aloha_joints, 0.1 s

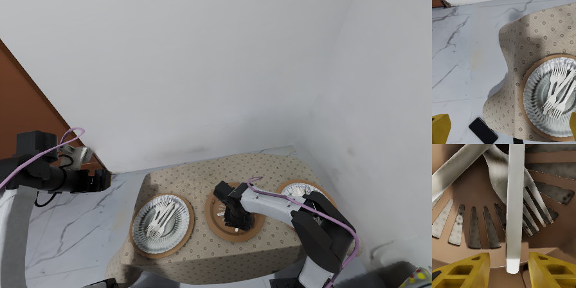R joints 42 101 62 -52 0 60, 219 -111 26, -1 -1 -100, -31 -95 1, 30. L joints 13 78 98 -83 5 10, 279 360 303, 47 2 -88, 2 -100 -1, 94. Camera -47 -26 795, 69 -2 -73, -5 -100 -2
[0.225, 1.358, 1.710, -1.445, 0.088, 0.183, 1.00, 0.733, 1.770, 1.085, -0.901, 0.001, 1.052, 0.32]

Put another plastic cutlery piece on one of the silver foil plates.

[0.225, 1.358, 1.710, -1.445, 0.088, 0.183, 1.00, 0.720, 1.777, 1.057, -0.861, -0.006, 1.039, 0.32]
